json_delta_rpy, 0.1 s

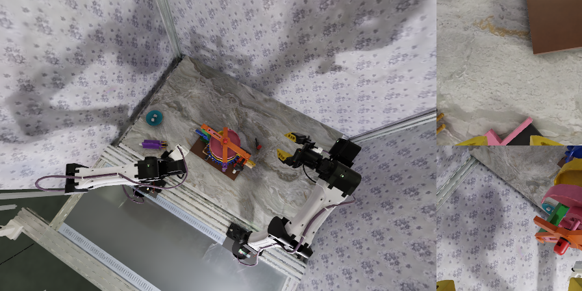R 422 -185 328, 25 82 -52, -79 -14 -59, 58. L 184 201 119, 50 13 -85, -18 -95 -24, 20. Camera 168 -44 942, 20 11 -97, 50 -87 0

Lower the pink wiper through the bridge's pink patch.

{"left": {"position": {"x": -0.9, "y": 5.0, "z": -2.1}, "rotation": {"roll": -1.5, "pitch": 1.8, "yaw": 3.1}, "grip": 0.21}}
